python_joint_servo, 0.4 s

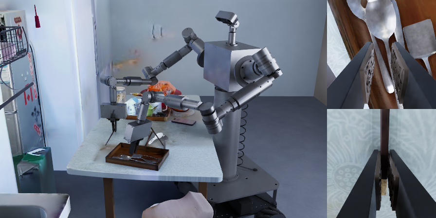R joints 143 -84 -99 -59 35 101 -40, 561 -273 23, 1 0 -100, 90 -43 1, 5. L joints 24 81 -28 -77 -56 74 -17, 553 117 61, 23 -9 -97, -81 -56 -14, 16. Camera 936 1614 847, -32 -88 -34, -94 34 0
right.servo_j([2.494, -1.467, -1.734, -1.023, 0.614, 1.767, -0.704])
right.gripper.move(0.005)
left.servo_j([0.426, 1.418, -0.497, -1.346, -0.985, 1.289, -0.299])
left.gripper.move(0.016)

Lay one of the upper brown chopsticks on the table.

right.servo_j([2.490, -1.472, -1.738, -1.011, 0.611, 1.751, -0.708])
right.gripper.move(0.018)
